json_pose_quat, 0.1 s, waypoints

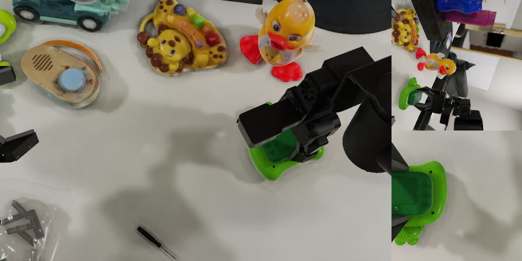R 431 -141 58, -10 15 -98, 84 55 0, 56. L 393 233 203, 50 -85 -14, -83 -52 21, 107. Camera 150 -26 954, 29 4 -96, 13 -99 0
{"right": {"position": [0.431, -0.141, 0.058], "rotation": [0.080, -0.474, -0.876, -0.041], "gripper": 0.056}, "left": {"position": [0.393, 0.233, 0.203], "rotation": [0.383, 0.692, -0.303, 0.531], "gripper": 0.107}}

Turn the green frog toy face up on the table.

{"right": {"position": [0.432, -0.138, 0.089], "rotation": [0.076, -0.476, -0.875, -0.041], "gripper": 0.043}, "left": {"position": [0.395, 0.213, 0.205], "rotation": [0.377, 0.697, -0.299, 0.531]}}
